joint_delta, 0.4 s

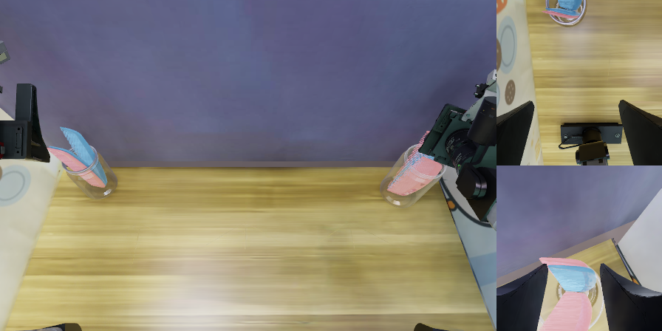R joints -9 74 51 -5 11 9, 384 -397 198, 83 -32 -46, -39 -92 -5, 53. L joints 12 84 110 -87 6 11, 270 356 321, 48 0 -88, 0 -100 0, 87. Camera 1 3 717, 53 0 -85, 0 -100 0

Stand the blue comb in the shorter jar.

R507490504492507500481
